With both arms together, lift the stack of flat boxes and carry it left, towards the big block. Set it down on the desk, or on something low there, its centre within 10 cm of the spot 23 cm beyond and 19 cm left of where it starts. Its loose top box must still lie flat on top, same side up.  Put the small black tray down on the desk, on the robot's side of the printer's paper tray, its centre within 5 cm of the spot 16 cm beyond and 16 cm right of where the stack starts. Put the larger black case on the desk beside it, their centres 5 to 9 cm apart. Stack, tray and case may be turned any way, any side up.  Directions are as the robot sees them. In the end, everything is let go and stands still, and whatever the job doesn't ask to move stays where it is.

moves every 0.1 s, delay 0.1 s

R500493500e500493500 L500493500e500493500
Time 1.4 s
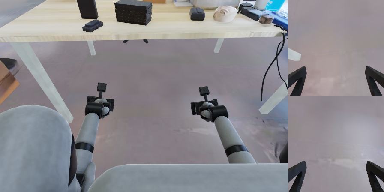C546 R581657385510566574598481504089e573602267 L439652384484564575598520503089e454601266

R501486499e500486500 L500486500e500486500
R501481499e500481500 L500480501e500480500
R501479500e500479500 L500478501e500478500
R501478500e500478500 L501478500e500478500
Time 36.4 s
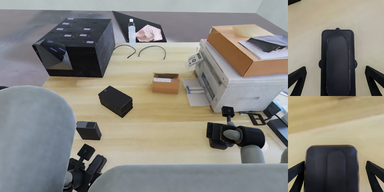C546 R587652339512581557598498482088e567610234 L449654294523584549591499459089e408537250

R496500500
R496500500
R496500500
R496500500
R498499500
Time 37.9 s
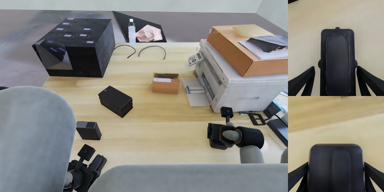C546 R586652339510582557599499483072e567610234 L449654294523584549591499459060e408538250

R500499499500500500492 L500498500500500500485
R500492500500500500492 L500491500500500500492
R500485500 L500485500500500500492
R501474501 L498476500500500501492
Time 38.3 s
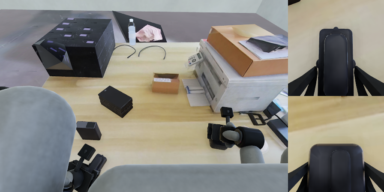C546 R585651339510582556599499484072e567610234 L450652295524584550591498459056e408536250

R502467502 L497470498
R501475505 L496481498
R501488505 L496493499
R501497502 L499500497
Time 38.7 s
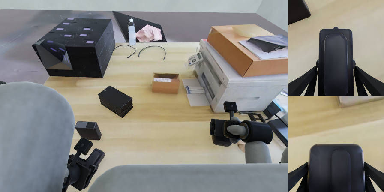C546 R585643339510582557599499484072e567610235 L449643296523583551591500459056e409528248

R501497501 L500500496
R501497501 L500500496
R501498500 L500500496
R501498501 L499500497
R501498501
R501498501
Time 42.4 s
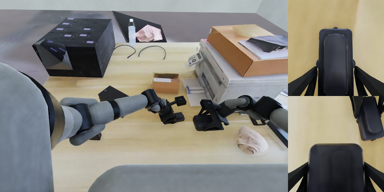C546 R564639342443582497493499600072e614571258 L536654358553584512523499403055e456571297

R499502496
R499501497
L502500500
L502500500
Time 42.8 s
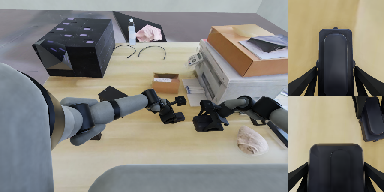C546 R563640341443582496492499600072e614571258 L536654359553584512523500403055e456571297

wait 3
R493500500500499500490 L499490498500500500526
R487500499500498500490 L497480497500500500526
R474499500500496500490 L484466490501500500518
R466498502500495500490 L471459483
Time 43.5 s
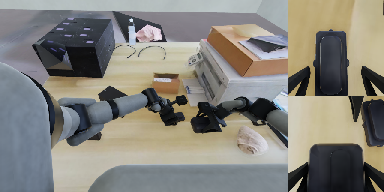C546 R560641340443582494489500599072e613573259 L536649356554583511522499403078e453570296

R461498504501494501490 L454463475
R464499505501495501490 L445471469
R469503504501496501490 L444476467
R472506504500496500490 L446477468
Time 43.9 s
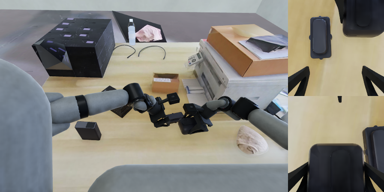C546 R545642339444582489480500598072e608578263 L521636344554583512522500402079e434560289

R481513503 L461477478
R486516503500499500490 L473479486
R494515503 L488484494
R497513502 L496489497
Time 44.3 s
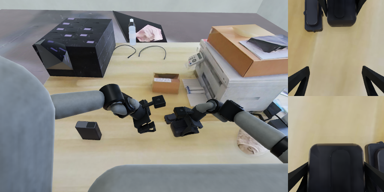C546 R538649339445582485477502597072e603583265 L507629335553584512523500403079e422550281

R499508504 L500493500
R499507502 L500494500
R498503502 L501495500
R500502501 L501495501
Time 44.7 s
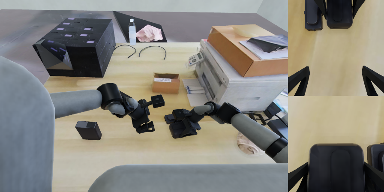C546 R538652339445582486476501597072e601584266 L506628334553584512523500403079e421548280

R501501501 L501495501
L501495500
L501496500
R501502500 L500498500
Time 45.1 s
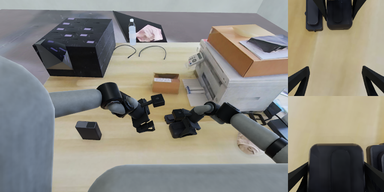C546 R538652340445582486476501597072e601584266 L507627335553584513523500403079e421548280

R501501500
hold
hold
R501500500500500500514
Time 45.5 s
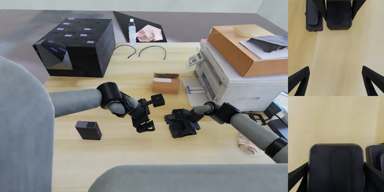C546 R538652340445582486476500597072e601584266 L507627335553584513523500403079e421548280

R501499500500500500511
R501492500500500500507
R499483500
R501469496
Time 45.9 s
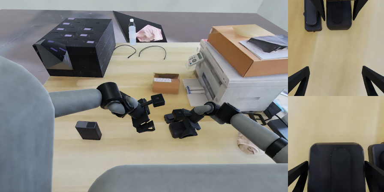C546 R538652340445582487476500597081e602584266 L507627335553584513523500403079e421548280

R504459492
R510457488
R513461483
R511474482
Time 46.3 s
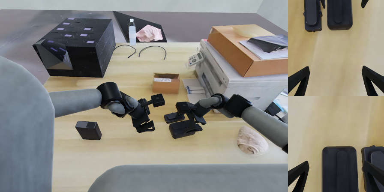C546 R539636337444582488476499597081e608577263 L507627335553584513523500403079e421548280

R508483485
R504491492
R501495497
R499497499
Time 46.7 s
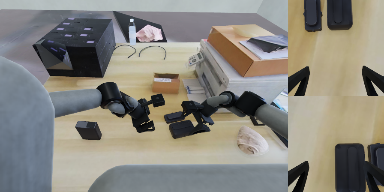C546 R542631332445582486476500597081e613571260 L507627335553584513523500403079e421548280

R499496500
R499496500
R499497500
R499498500
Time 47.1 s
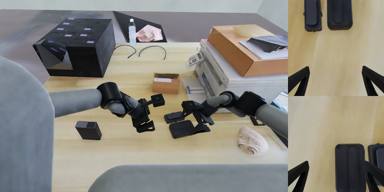C546 R542630332445582486476500597081e613571260 L507627335553584513523500403079e421548280

hold
hold
hold
hold
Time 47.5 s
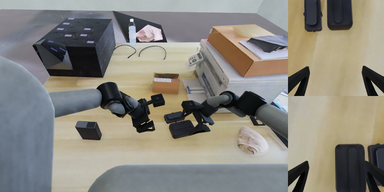C546 R542630332444582486476500597081e614571260 L507627335553584513523500403079e421548280

hold
hold
hold
hold
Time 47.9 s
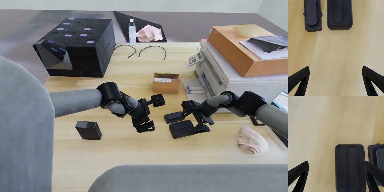C546 R542630332444582486476500597081e614571260 L507627335553584513523500403079e421548280

hold
hold
hold
hold
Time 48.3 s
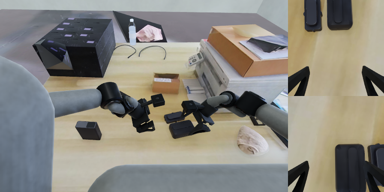C546 R542630332444582486476500597081e614571260 L507627335553584513523500403079e421548280

done
